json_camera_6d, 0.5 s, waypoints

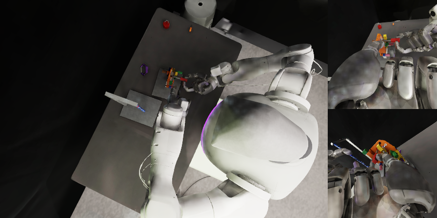R 108 -150 927, -93 -28 -25, 26 -96 11, 11, tips -48 -78 195, -45 -94 194, -29 -70 100, -9 -76 95, 8 -85 85. L 67 -94 870, 18 -92 34, 47 38 79, 29, tips -46 78 194, -44 114 194, -23 78 97, -4 79 90, 17 85 83. Camera 1089, 0 -9 -100
{"right": {"position": [0.108, -0.150, 0.927], "rotation": [0.265, -0.036, -0.964, 0.258, -0.960, 0.107], "gripper": 0.011, "thumb": [-0.048, -0.078, 0.195], "index": [-0.045, -0.094, 0.194], "middle": [-0.029, -0.070, 0.100], "ring": [-0.009, -0.076, 0.095], "little": [0.008, -0.085, 0.085]}, "left": {"position": [0.067, -0.094, 0.870], "rotation": [0.862, -0.018, -0.507, 0.475, 0.380, 0.794], "gripper": 0.029, "thumb": [-0.046, 0.078, 0.194], "index": [-0.044, 0.114, 0.194], "middle": [-0.023, 0.078, 0.097], "ring": [-0.004, 0.079, 0.090], "little": [0.017, 0.085, 0.083]}}

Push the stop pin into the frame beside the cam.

{"right": {"position": [0.103, -0.152, 0.927], "rotation": [0.264, -0.044, -0.963, 0.258, -0.959, 0.114], "gripper": 0.000, "thumb": [-0.048, -0.077, 0.195], "index": [-0.045, -0.094, 0.194], "middle": [-0.029, -0.070, 0.100], "ring": [-0.009, -0.076, 0.095], "little": [0.008, -0.085, 0.085]}, "left": {"position": [0.067, -0.094, 0.870], "rotation": [0.862, -0.017, -0.507, 0.475, 0.380, 0.794], "gripper": 0.032, "thumb": [-0.046, 0.078, 0.194], "index": [-0.044, 0.114, 0.194], "middle": [-0.023, 0.078, 0.097], "ring": [-0.004, 0.079, 0.090], "little": [0.017, 0.085, 0.083]}}
